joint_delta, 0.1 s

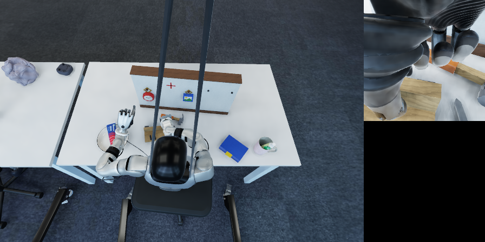R joints -64 4 85 31 -13 53 27, 324 87 26, -24 30 -93, 93 34 -13, 38, tips -39 68 132, -37 119 130, -32 75 77, -47 78 73, -57 81 60. L joints 9 62 -18 -5 44 11 65, 311 236 219, 93 -34 -17, 10 -22 97, 33, tips 13 75 132, 11 120 131, 14 81 76, 29 84 75, 42 84 66. Camera -196 -47 1057, 48 3 -88, 9 -100 2

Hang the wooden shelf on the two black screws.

R503502503498500501501499t500500500i500500500 L500500500500500500500503t500501500i500499500
